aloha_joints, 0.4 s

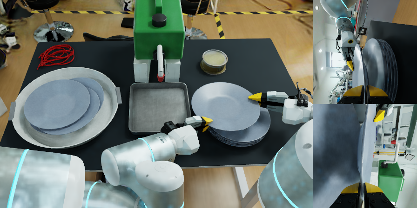R joints -88 99 -46 105 -5 37 -129, 684 -340 96, 36 89 -28, 10 26 96, 4. L joints 18 62 89 121 32 137 114, 577 -164 101, 47 -84 -26, -23 17 -96, 4. Camera 57 38 845, 63 -2 -78, -2 -100 1
[0.315, 1.090, 1.547, 2.114, 0.552, 2.383, 1.987, 0.03, -1.529, 1.728, -0.803, 1.834, -0.086, 0.648, -2.260, 0.03]

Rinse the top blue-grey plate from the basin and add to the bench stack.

[0.244, 1.076, 1.583, 2.078, 0.535, 2.412, 2.001, 0.00, -1.544, 1.727, -0.809, 1.787, -0.083, 0.598, -2.259, 0.00]
